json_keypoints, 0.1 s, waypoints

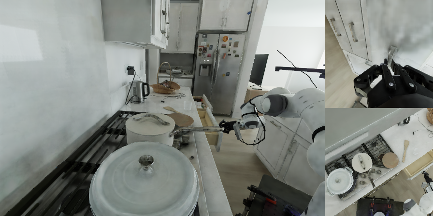R 586 -559 -157, 87 22 -43, 37 27 89, 12. Camera 196 586 426, 63 -69 -35, -73 -68 3
{"arm": {"points": [481.3, -585.2, -105.3, 580.3, -563.3, -171.3, 592.2, -554.7, -143.0]}}

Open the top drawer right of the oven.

{"arm": {"points": [441.7, -615.2, -101.5, 541.1, -595.9, -166.7, 549.4, -589.7, -148.9]}}
